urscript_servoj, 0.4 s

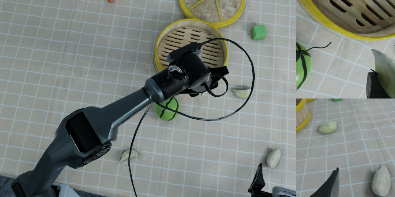R joints 2 1 0 -3 26 9, 170 -306 112, 91 -2 -40, -5 -100 -8, 100. L joints -47 126 -121 0 70 -77, 364 -79 129, 22 -23 -95, 46 -83 31, 25. Camera 17 5 1017, 30 6 -95, 19 -98 0
servoj([0.0298, 0.0129, 0.0054, -0.0600, 0.4538, 0.1605]) # right
rq_move(0) # right
servoj([-0.8265, 2.2017, -2.1201, 0.0058, 1.2261, -1.3462]) # left
rq_move(192) # left

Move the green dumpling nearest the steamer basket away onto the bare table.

servoj([0.0274, 0.1170, -0.0761, -0.0449, 0.4864, 0.2049]) # right
rq_move(10) # right
servoj([-0.5662, 2.0465, -1.8910, 0.0023, 1.2228, -1.3398]) # left
rq_move(203) # left
